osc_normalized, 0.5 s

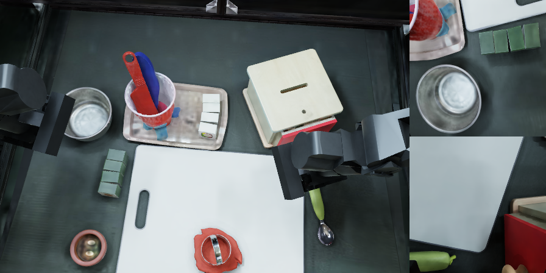R 41 -230 54, 19 27 -94, 92 29 27, 41. L 52 309 135, 13 -30 -94, -95 22 -21, 42. Camera -197 -15 796, 35 2 -94, 6 -100 0

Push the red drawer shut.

[0.080, 0.031, 0.001, -0.002, -0.004, 0.003, -0.12, 0.000, 0.000, 0.000, 0.000, 0.000, 0.000, -0.14]
